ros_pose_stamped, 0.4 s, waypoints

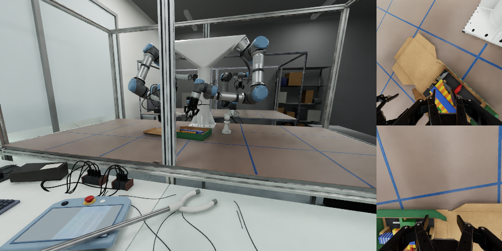R 559 -180 87, -18 3 -98, -18 -98 0, 75. L 382 -58 139, 6 -27 -96, -52 82 -26, 45. Camera 1688 256 341, -95 -23 -20, -24 97 0
right_pose: {position: {x: 0.5588, y: -0.1804, z: 0.0867}, orientation: {x: -0.992, y: 0.089, z: 0.089, w: 0.007}}
right_gripper: {position: 0.0755}
left_pose: {position: {x: 0.3816, y: -0.0583, z: 0.1389}, orientation: {x: 0.270, y: -0.953, z: 0.141, w: 0.010}}
left_gripper: {position: 0.0451}

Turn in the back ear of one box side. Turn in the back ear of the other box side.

right_pose: {position: {x: 0.5587, y: -0.1802, z: 0.0867}, orientation: {x: -0.992, y: 0.089, z: 0.089, w: 0.007}}
right_gripper: {position: 0.0754}
left_pose: {position: {x: 0.3137, y: -0.1187, z: 0.0962}, orientation: {x: 0.017, y: -0.975, z: 0.220, w: -0.031}}
